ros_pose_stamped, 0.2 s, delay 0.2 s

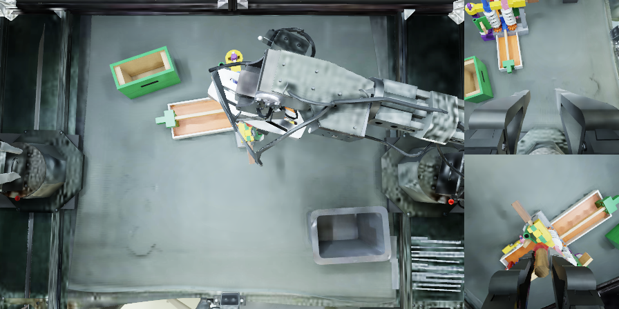R 93 -36 215, 1 3 -100, 45 89 3, 15. L 8 309 319, 0 -69 -73, -100 1 0, 26. Camera -5 -7 717, 7 1 -100, 1 -100 0
right_pose: {position: {x: 0.0928, y: -0.0361, z: 0.2151}, orientation: {x: -0.229, y: -0.973, z: -0.018, w: 0.001}}
right_gripper: {position: 0.0155}
left_pose: {position: {x: 0.0082, y: 0.3088, z: 0.3194}, orientation: {x: 0.655, y: -0.659, z: 0.260, w: 0.261}}
left_gripper: {position: 0.0261}

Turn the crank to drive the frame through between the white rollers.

right_pose: {position: {x: 0.1000, y: -0.0219, z: 0.1999}, orientation: {x: -0.383, y: -0.924, z: -0.008, w: -0.007}}
right_gripper: {position: 0.0113}
left_pose: {position: {x: 0.0082, y: 0.3089, z: 0.3193}, orientation: {x: 0.655, y: -0.660, z: 0.260, w: 0.260}}
left_gripper: {position: 0.0260}
